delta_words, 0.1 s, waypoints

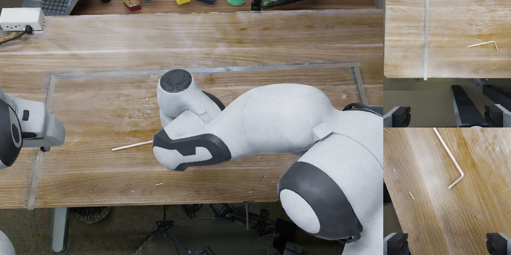R -32 993 472, 1 100 -2, 31 1 95, 78. L -354 770 347, 0 100 2, 100 0 5, 78. Camera 1137, 0 89 46, 100 0 0

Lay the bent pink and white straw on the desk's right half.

R left 42 down 30 away 17 ccw 10 L left 6 down 3 tipnear 1 cw 1
